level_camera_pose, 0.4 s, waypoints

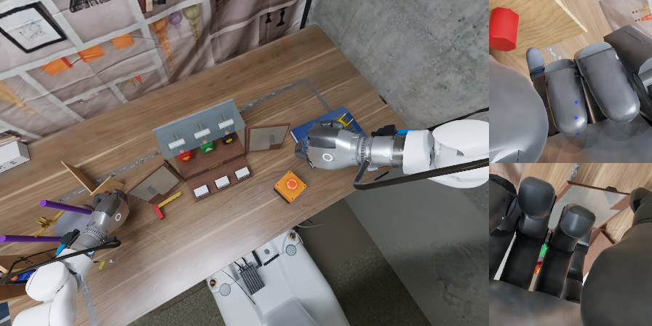R 179 523 245, 1 67 74, 100 1 -1, 41, tips -53 -133 240, -50 -187 240, -11 -127 172, 11 -127 167, 23 -134 139. L -440 716 130, -73 35 59, 63 1 78, 47, tips -76 137 221, -77 197 222, -32 148 128, -13 151 125, 2 166 111. Camera 776, 0 94 33, 100 0 0
R545631311501567574600501499041t500500500i500500500m500500500r500500500l500500500 L390679282427535559563501578047t500500500i500500500m500500500r500500500l500500500

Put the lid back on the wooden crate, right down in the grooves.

R545631311501567574600501499044 L388681284427535559563501578045
